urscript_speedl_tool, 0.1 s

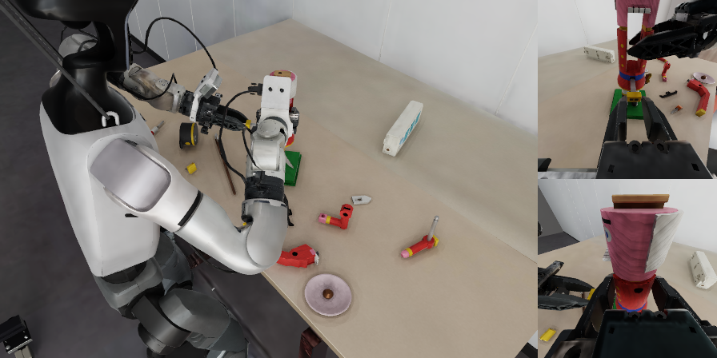R 24 462 697, 14 26 96, 99 0 -15, 46. L -55 506 712, 94 30 -14, -14 -1 -99, 19. Camera 624, 0 69 73, 100 0 0

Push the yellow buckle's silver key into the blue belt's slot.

speedl(in_tool([0.000, 0.000, 0.000, 0.00, 0.00, 0.00]), a=5) # right
rq_move(144) # right
speedl(in_tool([0.000, -0.002, 0.012, 0.00, 0.00, 0.00]), a=5) # left
rq_move(232) # left
